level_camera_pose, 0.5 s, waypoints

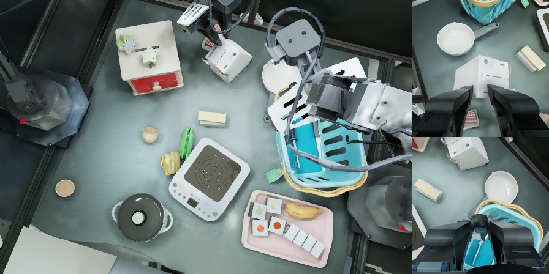R 169 467 191, -4 89 45, 87 -19 46, 14. L 44 582 390, 46 81 -37, -66 4 -75, 21. Camera 719, 1 97 23, 100 -1 0
R542617298496589545587481546014 L511646348546581463434504425021

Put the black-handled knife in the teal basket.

R562633290502597523596491528000 L510647348545582463434502425020
